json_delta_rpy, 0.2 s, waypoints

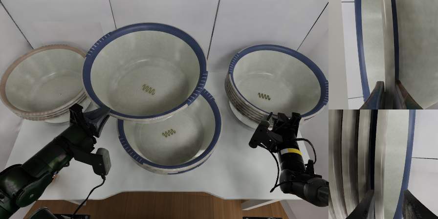R 328 -365 204, 94 -21 -28, 28 -6 96, 21. L 253 157 356, 85 -48 -21, -19 10 -98, 8. Camera -5 -2 804, 51 2 -86, 2 -100 -1

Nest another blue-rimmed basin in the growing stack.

{"right": {"position": {"x": 1.0, "y": 0.0, "z": 1.2}, "rotation": {"roll": 0.0, "pitch": 0.2, "yaw": 0.0}, "grip": 0.20}, "left": {"position": {"x": -29.5, "y": -25.4, "z": -17.4}, "rotation": {"roll": 1.2, "pitch": 1.5, "yaw": -7.4}, "grip": 0.00}}
